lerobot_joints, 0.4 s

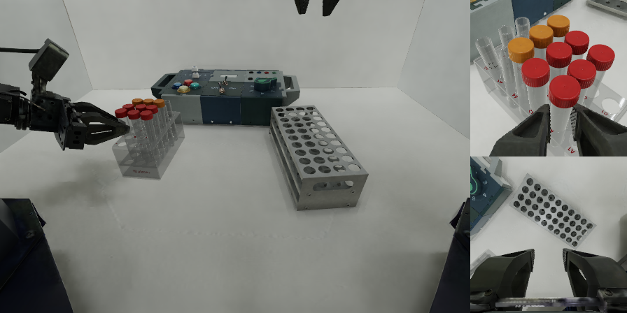R joints 36 -2 11 -2 82 87, 278 -99 280, -1 0 -100, -77 -63 1, 34. L joints 25 18 67 80 -61 -6, 271 227 96, 54 -70 -47, -79 -61 1, 15. Camera -117 8 313, 80 2 -60, 1 -100 -2
{"right_j1.pos": 36.2, "right_j2.pos": -2.4, "right_j3.pos": 10.9, "right_j4.pos": -2.0, "right_j5.pos": 82.4, "right_j6.pos": 87.5, "right_grip.pos": 51, "left_j1.pos": 24.7, "left_j2.pos": 17.6, "left_j3.pos": 67.1, "left_j4.pos": 79.8, "left_j5.pos": -61.3, "left_j6.pos": -6.0, "left_grip.pos": 22}

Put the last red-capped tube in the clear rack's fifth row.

{"right_j1.pos": 36.2, "right_j2.pos": -2.4, "right_j3.pos": 10.9, "right_j4.pos": -2.0, "right_j5.pos": 82.4, "right_j6.pos": 87.5, "right_grip.pos": 50, "left_j1.pos": 23.7, "left_j2.pos": 15.9, "left_j3.pos": 67.0, "left_j4.pos": 79.9, "left_j5.pos": -60.2, "left_j6.pos": -7.1, "left_grip.pos": 44}
